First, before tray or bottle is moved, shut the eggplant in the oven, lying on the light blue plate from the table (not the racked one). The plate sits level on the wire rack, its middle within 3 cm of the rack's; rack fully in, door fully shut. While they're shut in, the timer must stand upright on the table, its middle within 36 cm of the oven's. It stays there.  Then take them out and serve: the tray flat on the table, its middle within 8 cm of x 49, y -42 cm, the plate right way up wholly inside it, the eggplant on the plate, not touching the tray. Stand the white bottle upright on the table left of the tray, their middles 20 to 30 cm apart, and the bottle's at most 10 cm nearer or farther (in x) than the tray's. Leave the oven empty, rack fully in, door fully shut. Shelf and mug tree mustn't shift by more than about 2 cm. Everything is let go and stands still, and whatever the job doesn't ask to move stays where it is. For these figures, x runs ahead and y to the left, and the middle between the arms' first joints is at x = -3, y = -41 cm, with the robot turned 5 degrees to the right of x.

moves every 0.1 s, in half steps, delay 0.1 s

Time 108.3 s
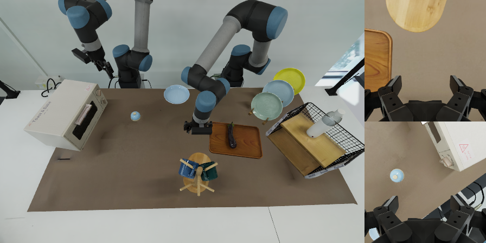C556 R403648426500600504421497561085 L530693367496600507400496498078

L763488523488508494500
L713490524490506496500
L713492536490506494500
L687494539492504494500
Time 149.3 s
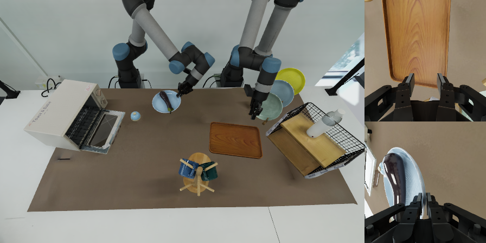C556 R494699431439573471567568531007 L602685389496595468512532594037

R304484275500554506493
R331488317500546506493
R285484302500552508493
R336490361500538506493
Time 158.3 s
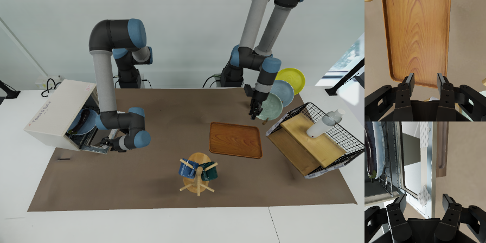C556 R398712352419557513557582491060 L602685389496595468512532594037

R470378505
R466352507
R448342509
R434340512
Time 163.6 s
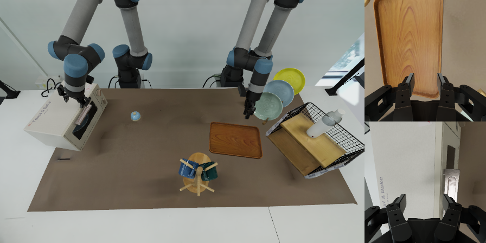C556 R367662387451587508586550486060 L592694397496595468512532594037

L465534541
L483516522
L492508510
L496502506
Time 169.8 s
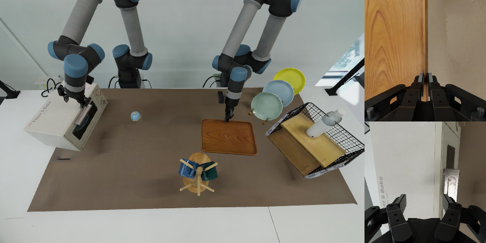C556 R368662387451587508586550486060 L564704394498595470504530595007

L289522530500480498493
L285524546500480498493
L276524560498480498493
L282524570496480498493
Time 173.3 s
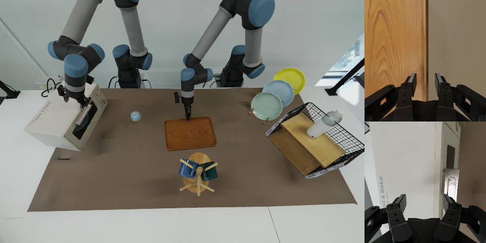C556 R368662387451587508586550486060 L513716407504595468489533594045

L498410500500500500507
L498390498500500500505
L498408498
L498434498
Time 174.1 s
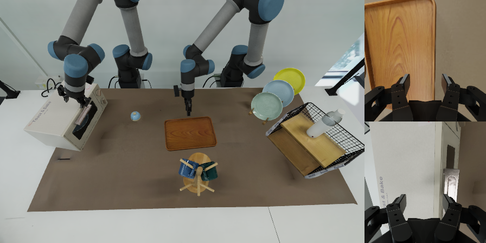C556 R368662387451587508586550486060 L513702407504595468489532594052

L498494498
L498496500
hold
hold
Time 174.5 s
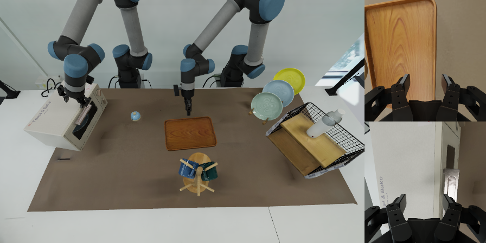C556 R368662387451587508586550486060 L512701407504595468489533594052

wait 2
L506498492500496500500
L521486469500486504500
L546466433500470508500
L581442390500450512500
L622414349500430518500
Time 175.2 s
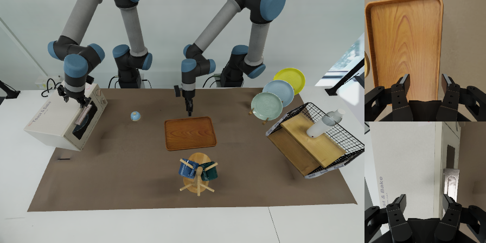C556 R368662387451587508586550486060 L516699402505595468481532593052

L671388315499410524500
L646406348499426520500
L689388335497414522500
L645416382498436516500
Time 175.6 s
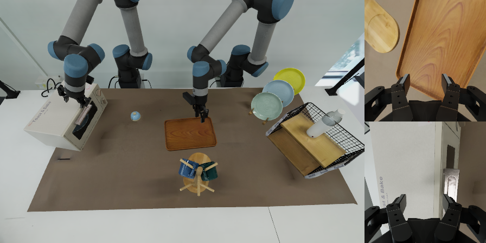C556 R368662387451587508586550486060 L533687383507595469450530581052

L698390365495420520500
L657414400498438516500
L719386384495420520500
L674410415496438516500
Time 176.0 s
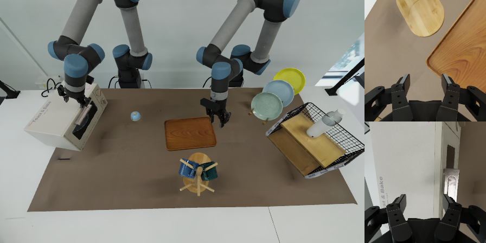C556 R368662387451587508586550486060 L553675368509595470426526562052

L741380405493418520500
L690406431494436516500
L756376431491418520500
L699404453494436516500
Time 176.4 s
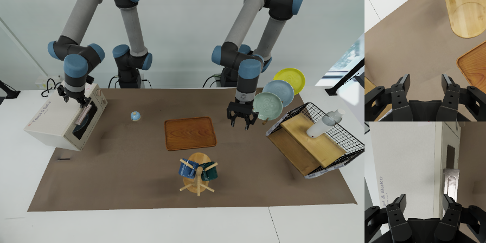C556 R368662387451587508586550486060 L579663357511595471410522537052

L761376461491420520500
L703404476494438516500
L756378489490422518500
L696406497492440514500
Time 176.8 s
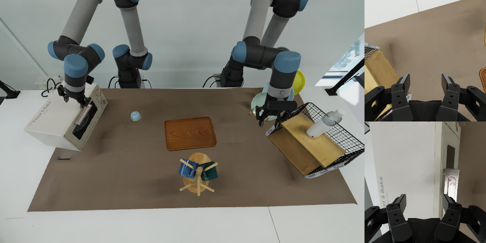C556 R368662387451587508586550486060 L606650353512595471402515508052

L742384517490426516500
L686410517492444512500
L719394536490434514500
L735386552488430516500
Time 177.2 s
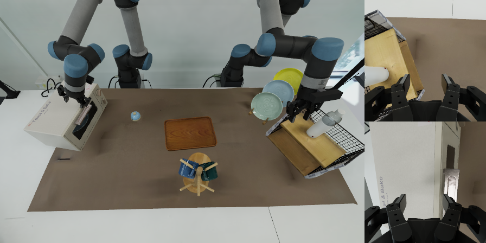C556 R368662387451587508586550486060 L632637354515595471402510481052

L689408547490444512500
L687408557490444512500
L662418558492450510500
L631434552494460508500
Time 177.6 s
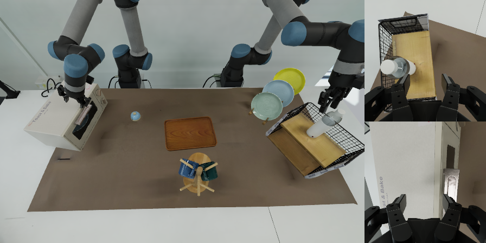C556 R368662387451587508586550486060 L656626360517594471410503457052

L591452538496470506500
L555472526498482504500
L530484515498490502500
L514492506
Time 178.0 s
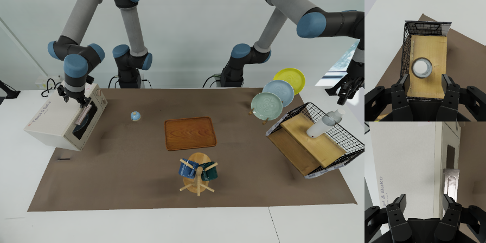C556 R368662387451587508586550486060 L666620364519594472415501447052

L506496504
hold
hold
hold
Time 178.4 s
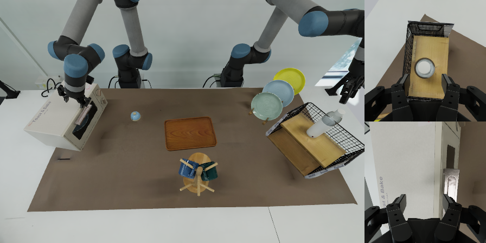C556 R368662387451587508586550486060 L667620365519594471416500446052

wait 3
R500512500
R500524500
R500536500
R500544500
R500550498
R500554498
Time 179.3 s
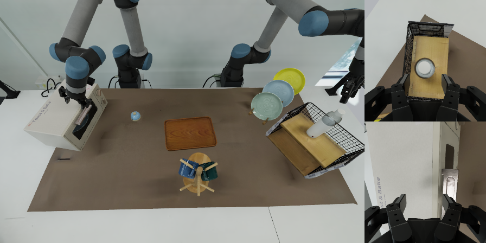C556 R368665387451587508586550486060 L667620365519594471416500446052

R500546500
R512538498
R524528497
R530522495
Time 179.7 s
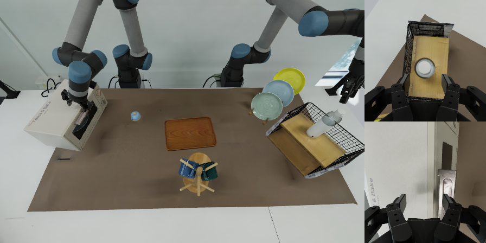C556 R368670387451587508586550486060 L667620365519594471416500446052

R538520493
R542520493
R544520493
R536516495
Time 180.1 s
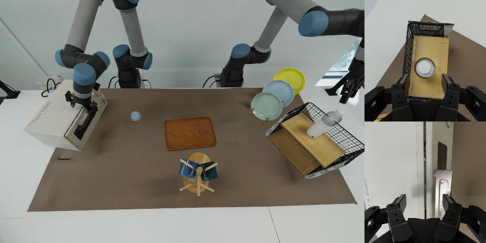C556 R372672386451587508586550486060 L667620365519594471416500446052

R536518495
R538520493
R540522493
R542524491
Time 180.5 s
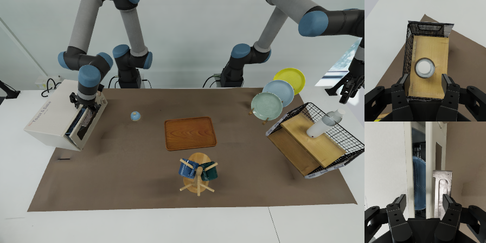C556 R377673385451587508586550486060 L667620365519594471416500446052

R542526491
R542528491
R542530491
R542532491
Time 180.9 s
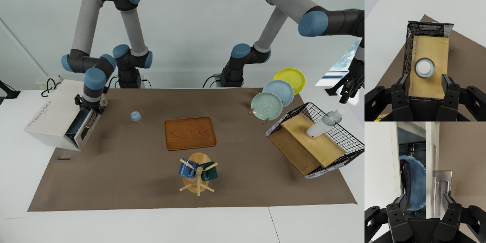C556 R382676385451587508586550486060 L667620365519594471416500446052

R540534493
R540536493
R538538493
R538540493
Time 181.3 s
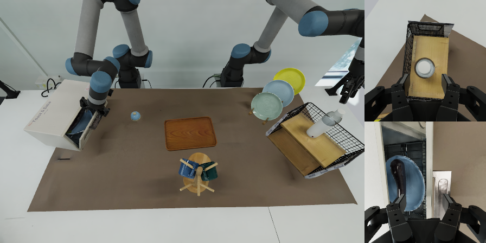C556 R386679384451587508586550486060 L667620365519594471416500446052

R532536495
R534534495
R536532495
R538532495
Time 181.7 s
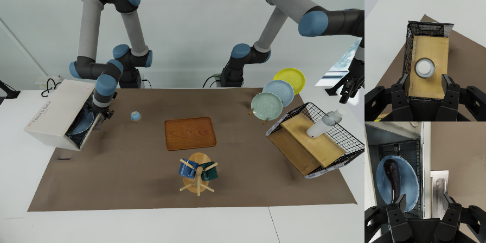C556 R390683383451587508586550486060 L667620365519594471416500446052

R542532493
R542530493
R542532493
R540534491
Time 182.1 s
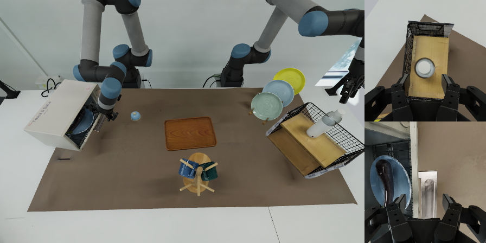C556 R395686383451587508586550486060 L667620365519594471416500446052

R540536491
R538538491
R538538491
R536536493
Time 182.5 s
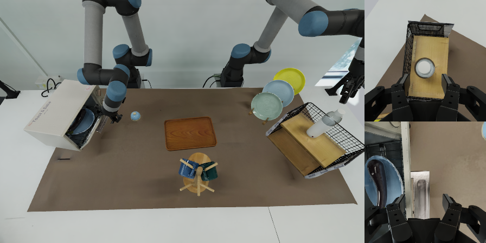C556 R399690382451587508586550486060 L667620365519594471416500446052

R534538493
R532540493
R532544493
R530544493
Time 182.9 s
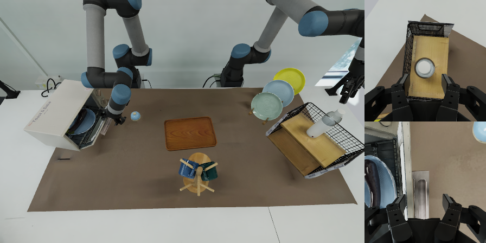C556 R403694381451587508586550486060 L667620365519594471416500446052

R530546493
R528544495
R526546495
R522548497
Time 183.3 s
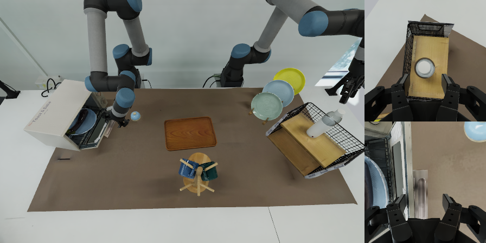C556 R406699381451587508586550486060 L667620365519594471416500446052

R520550497
R520552499
R518554498
R518552498
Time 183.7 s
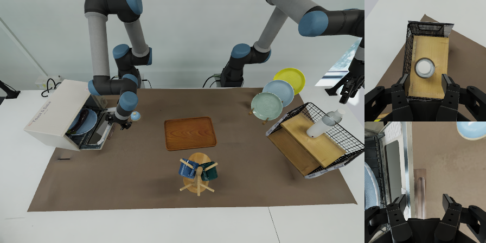C556 R409704380451587508586550486060 L667620365519594471416500446052

R514514500
R510474500
R486438502502500508500
R464410499504500514500
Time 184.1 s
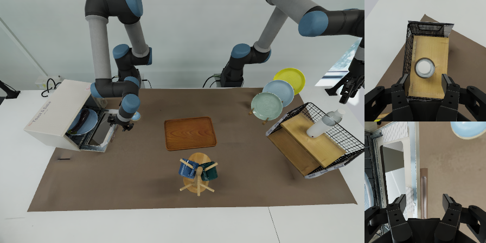C556 R410705380451587508585550486060 L667620365519594471416500446052

R446394499503500522500
R432386498503500526500
R424382498505500528500
R420380496505500528500
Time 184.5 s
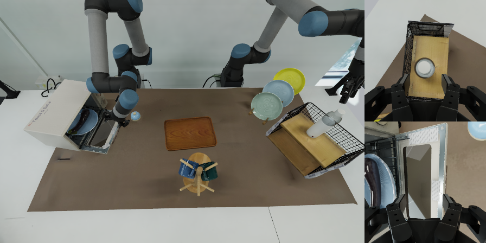C556 R403692380443582509581558487060 L667620365519594471416500446052

R438406496503500522500
R458434497502500516500
R476462497500500508500
R488480498
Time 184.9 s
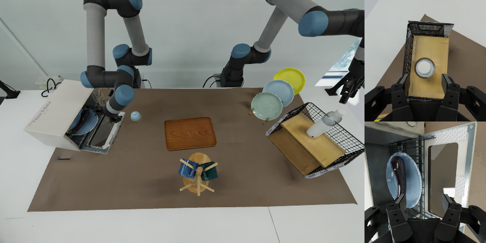C556 R397682380436576511575565488060 L667620365519594471416500446052

R494490498
R496494498
R498496500
hold
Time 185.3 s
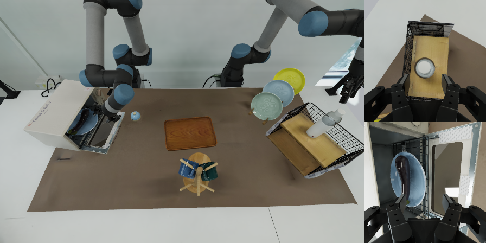C556 R396681379436576510575565488060 L667620365519594471416500446052

hold
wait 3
R492514500
R472542499
R446576503
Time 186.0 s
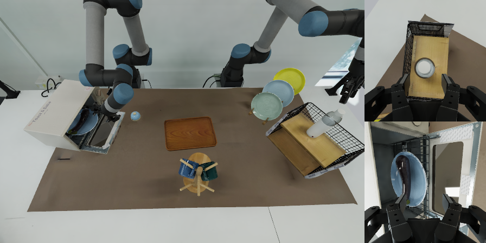C556 R395681379436576510575565488060 L667620365519594471416500446052

R422606508
R412618514
R421606518
R444578516
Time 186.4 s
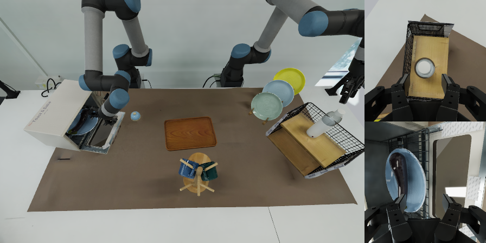C556 R386692380436576510575565487060 L667620365519594471416500446052

R464552513
R480532509
R490520506
R496512504
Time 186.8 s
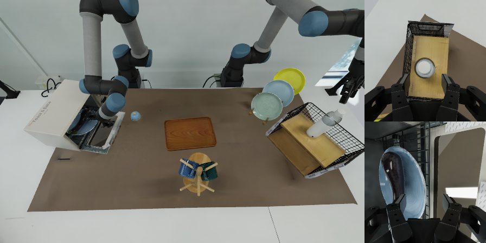C556 R382697381436576510575565487060 L667620365519594471416500446052

R498510504
R500508502
R500506502
hold
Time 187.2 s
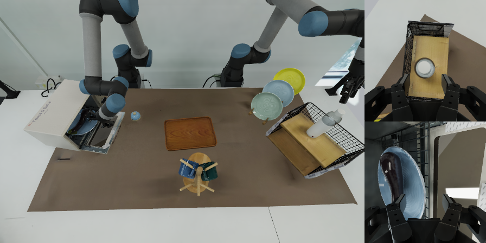C556 R382699381436576510575565488060 L667620365519594471416500446052

hold
hold
hold
R500498500500500500460
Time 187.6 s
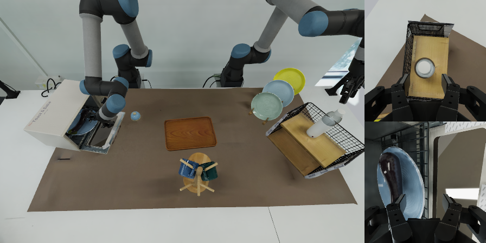C556 R382699381436576510575565488060 L667620365519594471416500446052

R500498500500500500460
R500498500500500500460
hold
R500498500500500500460
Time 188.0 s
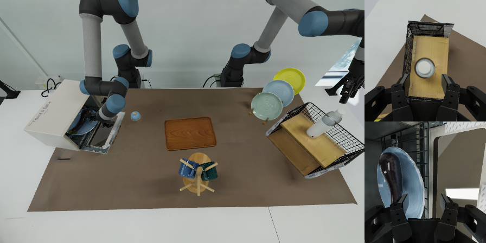C556 R382699382436576510575565488038 L667620365519594471416500446052

R500498498500500500462
R500498498500500500476
R500498498500500500480
R500498498500500500483
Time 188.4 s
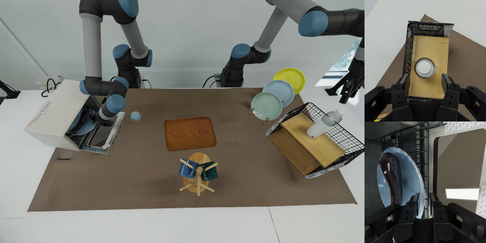C556 R382699382436576511575565488007 L667620365519594471416500446052

R500498498500500500493
R500498498500500500494
R500498500500500500494
R500500500500500500494
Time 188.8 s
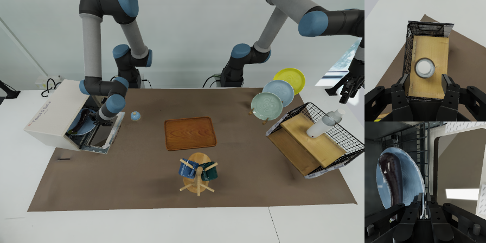C556 R382699381436576511575565488006 L667620365519594471416500446052

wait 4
R528468495
R556438492
R554438491
R544450493
R528468497
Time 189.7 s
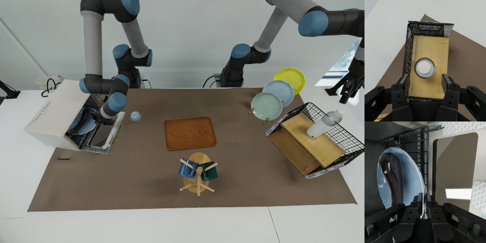C556 R387693381436576511575565488006 L667620365519594471416500446052

R516482498
R508490498
R504494498
R502496498
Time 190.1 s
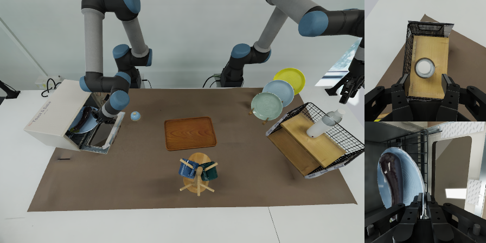C556 R389691380436576511575565488006 L667620365519594471416500446052

hold
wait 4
R514502492500498500494
R559504468500492500494
R630504438500480500494
